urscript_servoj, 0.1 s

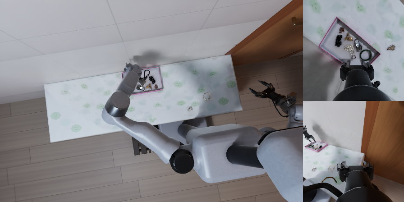R joints -120 58 82 114 31 -20 -51, 288 -438 231, 71 33 -62, 40 -92 -3, 88. L joints 145 46 -66 -78 6 -13 37, 503 384 67, 10 8 -99, -63 78 0, 50. Camera 212 297 1284, 8 -2 -100, -17 -99 0
servoj([-2.0946, 1.0038, 1.4398, 1.9871, 0.5350, -0.3562, -0.8857]) # right
rq_move(0) # right
servoj([2.5249, 0.7966, -1.1506, -1.3627, 0.1099, -0.2342, 0.6429]) # left
rq_move(111) # left

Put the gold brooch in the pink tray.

servoj([2.5080, 0.7567, -1.1528, -1.3957, 0.0601, -0.1872, 0.6750]) # left
rq_move(107) # left
